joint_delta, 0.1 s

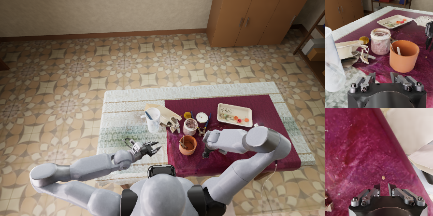R joints -89 -57 26 127 -89 24 13, 309 -298 54, 2 4 -100, -86 50 0, 19. L joints -33 -21 83 -140 -85 20 -21, 368 2 148, 47 -67 -57, -82 -57 0, 35. Camera -97 5 1281, 55 -3 -83, -7 -100 0

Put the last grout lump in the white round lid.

R479502501497499493481501 L500500500500500500500501
